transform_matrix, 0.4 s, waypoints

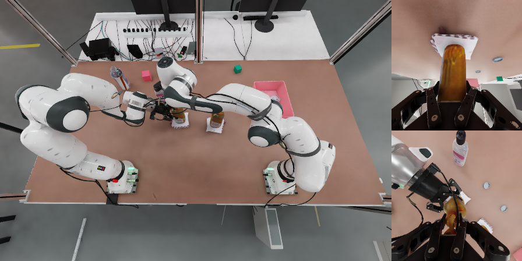R 380 155 236, -1 1 -100, 69 -72 -1, 39. L 386 158 124, -3 -83 -56, 100 -3 0, 69. Camera -96 14 1051, 36 1 -93, 0 -100 -1
right matrix: 0.719 0.695 -0.006 0.380 0.695 -0.719 0.010 0.155 0.002 -0.011 -1.000 0.236; gripper: 0.039
left matrix: 0.016 0.999 -0.029 0.386 0.560 -0.033 -0.828 0.158 -0.828 -0.003 -0.560 0.124; gripper: 0.069

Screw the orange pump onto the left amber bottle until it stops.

right matrix: 0.973 0.230 -0.006 0.376 0.230 -0.973 -0.004 0.152 -0.007 0.002 -1.000 0.216; gripper: 0.000
left matrix: 0.017 0.999 -0.030 0.386 0.560 -0.034 -0.828 0.159 -0.828 -0.003 -0.560 0.124; gripper: 0.030
